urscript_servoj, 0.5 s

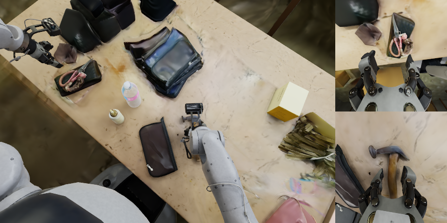R joints -30 -75 12 -78 -36 17 63, 438 29 19, 24 24 -94, 71 -71 0, 52. L joints 21 19 -1 -90 2 -26 -45, 248 634 167, 26 -2 -97, -11 -99 -1, 77. Camera 240 11 891, 20 18 -96, 67 -74 0
servoj([-0.5283, -1.3060, 0.2033, -1.3544, -0.6240, 0.3018, 1.1049]) # right
rq_move(145) # right
servoj([0.3609, 0.3333, -0.0106, -1.5792, 0.0367, -0.4527, -0.7767]) # left
rq_move(93) # left

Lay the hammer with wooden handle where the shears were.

servoj([-0.4971, -1.2737, 0.2247, -1.4456, -0.6154, 0.3401, 1.1670]) # right
rq_move(124) # right
rq_move(91) # left
